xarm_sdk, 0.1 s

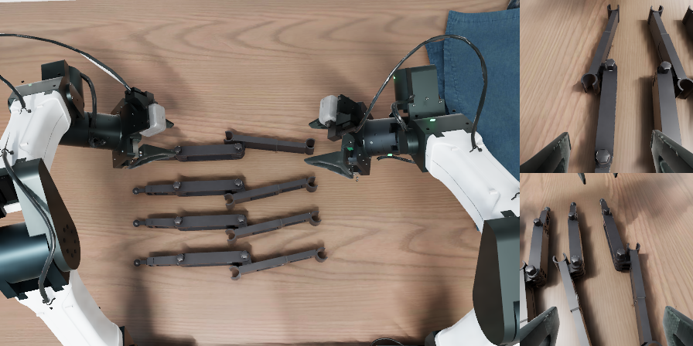R 354 -61 144, 14 87 -47, 98 -17 -2, 63. L 381 190 114, 12 -80 -59, -99 -12 -3, 52. Camera 30 19 907, 34 1 -94, -2 -100 -2
right.set_servo_cartesian([354.2, -61.0, 144.2, -177.8, -62.1, 78.1])
right.set_gripper_position(590)
left.set_servo_cartesian([381.3, 189.8, 114.2, -176.8, -53.9, -85.7])
left.set_gripper_position(486)

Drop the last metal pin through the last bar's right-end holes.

right.set_servo_cartesian([343.1, -85.9, 143.5, -172.9, -59.2, 68.5])
right.set_gripper_position(593)
left.set_servo_cartesian([360.9, 221.6, 121.2, -178.4, -50.8, -79.2])
left.set_gripper_position(599)
